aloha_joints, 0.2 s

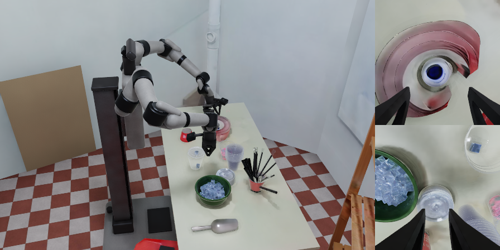R joints -58 75 -67 -113 -37 -44 -59, 342 -237 176, -1 1 -100, 21 98 0, 26. L joints -67 46 -83 -91 71 38 -3, 456 161 126, 28 -25 -93, -66 -75 0, 66. Camera 63 -1591 1285, 11 82 -56, 99 -13 0
[-1.165, 0.803, -1.443, -1.586, 1.246, 0.667, -0.051, 0.73, -1.008, 1.305, -1.163, -1.972, -0.651, -0.764, -1.031, 0.29]

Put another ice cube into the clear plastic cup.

[-1.165, 0.803, -1.443, -1.586, 1.246, 0.667, -0.051, 0.73, -1.004, 1.312, -1.139, -1.929, -0.681, -0.834, -1.002, 0.30]
